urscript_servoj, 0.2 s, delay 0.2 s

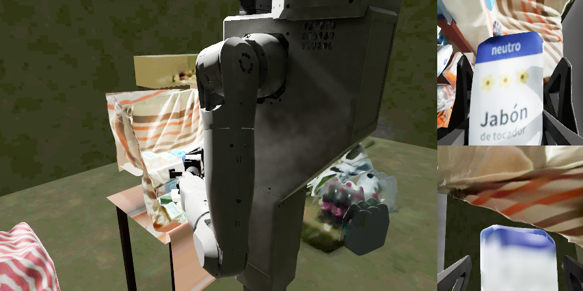R joints 4 -35 30 99 -116 -25 11, 490 -51 122, 57 82 -2, -7 3 -100, 87. L joints -16 14 -25 -106 97 23 0, 442 -55 123, 65 -76 -7, 8 -2 100, 57. Torso joints -60. Base. Head 0 54. Camera -455 701 644, 66 -67 -34, -71 -71 0
servoj([0.0782, -0.6086, 0.5251, 1.7348, -2.0315, -0.4332, 0.1886]) # right
rq_move(7) # right
servoj([-0.2787, 0.2468, -0.4279, -1.8436, 1.6846, 0.3954, 0.0068]) # left
rq_move(94) # left
set_torso([-0.060])
set_base([0.000, 0.000, 0.0000])
set_head([0.0000, 0.9475])

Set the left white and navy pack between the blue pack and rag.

servoj([0.0772, -0.5979, 0.5170, 1.7294, -2.0132, -0.4454, 0.1843]) # right
rq_move(197) # right
servoj([-0.2786, 0.2481, -0.4279, -1.8472, 1.6836, 0.3935, 0.0043]) # left
rq_move(211) # left
set_base([0.000, 0.000, -0.0001])
